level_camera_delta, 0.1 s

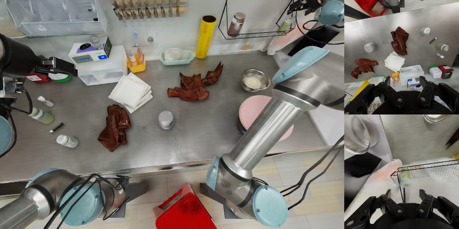R 669 435 810, 5 79 62, -100 1 7, 88. L -345 330 301, 2 88 47, -100 0 4, 88. Camera 746, 0 90 43, 100 0 0

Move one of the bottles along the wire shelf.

R500502501500500500500
